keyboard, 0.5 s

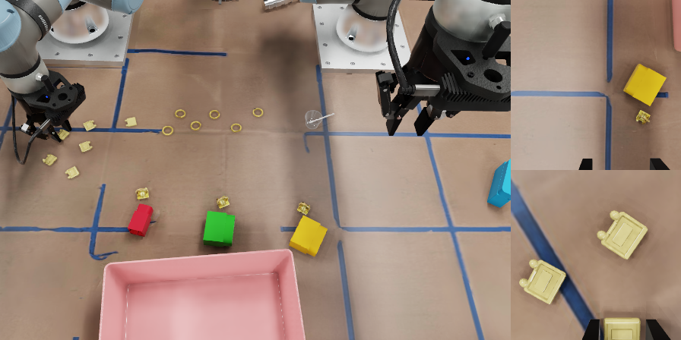R -387 790 530, 0 100 0, -46 0 -89, 30. L 234 458 335, -1 100 -6, -100 -1 -4, 36. Camera 804, 5 87 49, 100 -6 0

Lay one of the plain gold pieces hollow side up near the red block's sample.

R> x18 L> x1
